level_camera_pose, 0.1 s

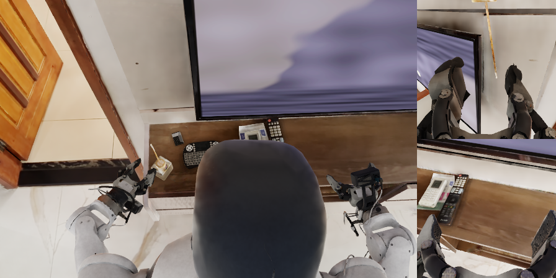R 391 1051 370, -24 25 94, 97 -3 25, 120. L -215 1089 394, 57 20 79, -81 -1 59, 50. Camera 1248, -2 91 41, 100 2 0
R598763343476525594597497525120 L446772349557520579419499559050

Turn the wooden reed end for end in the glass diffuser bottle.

L447776349559521578420500560048
